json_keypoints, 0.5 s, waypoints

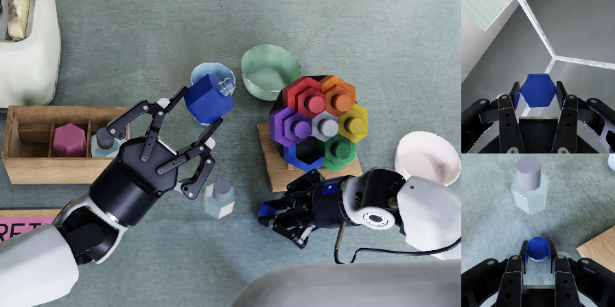R 378 -39 21, 28 58 -77, 90 -44 0, 27. L 398 97 286, 54 -67 51, 48 75 47, 54. Camera -24 178 845, 53 -17 -83, -11 -99 13
{"right": {"points": [344.8, -108.6, 113.3, 357.2, -28.9, 21.3, 399.5, -49.5, 21.2]}, "left": {"points": [332.9, 177.2, 224.1, 415.5, 124.9, 302.7, 380.5, 69.9, 268.4]}}

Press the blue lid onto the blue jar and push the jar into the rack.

{"right": {"points": [346.7, -115.6, 166.0, 372.5, -33.9, 81.4, 390.0, -43.4, 79.9]}, "left": {"points": [333.1, 177.4, 224.3, 405.8, 109.6, 293.4, 390.3, 85.4, 278.3]}}
